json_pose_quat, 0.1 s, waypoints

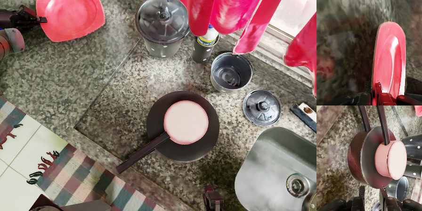R 355 -28 380, 58 41 -70, 58 40 71, 24. L 554 752 226, 71 -45 -55, 46 -30 84, 8. Camera 296 83 1108, 24 16 -96, 55 -84 0
{"right": {"position": [0.355, -0.028, 0.380], "rotation": [0.178, 0.427, 0.818, 0.341], "gripper": 0.024}, "left": {"position": [0.554, 0.752, 0.226], "rotation": [0.418, 0.772, 0.421, 0.229], "gripper": 0.008}}

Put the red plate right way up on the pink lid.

{"right": {"position": [0.348, -0.036, 0.383]}, "left": {"rotation": [0.418, 0.771, 0.422, 0.228], "gripper": 0.000}}
